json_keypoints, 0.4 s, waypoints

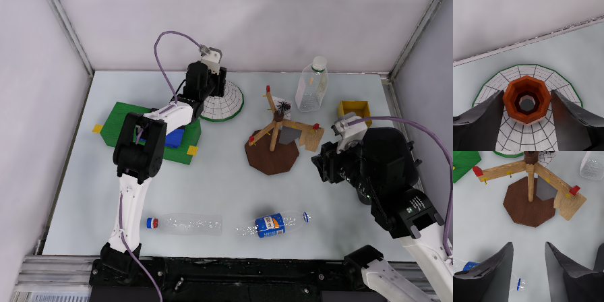R 230 -188 279, 82 41 -41, 45 -89 1, 37. L 623 84 117, 90 -32 -28, -34 -94 -1, 47. Camera -180 27 983, 51 2 -86, 2 -100 -1
{"right": {"points": [131.6, -237.1, 327.9, 216.7, -162.5, 278.8, 242.4, -213.4, 279.1]}, "left": {"points": [514.7, 123.2, 150.3, 611.8, 52.7, 116.6, 634.6, 116.2, 117.0]}}

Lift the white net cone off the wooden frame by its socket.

{"right": {"points": [131.6, -237.1, 327.7, 216.6, -162.4, 278.6, 242.5, -213.6, 279.0]}, "left": {"points": [514.5, 124.2, 149.2, 618.3, 72.1, 115.5, 628.0, 99.5, 115.7]}}
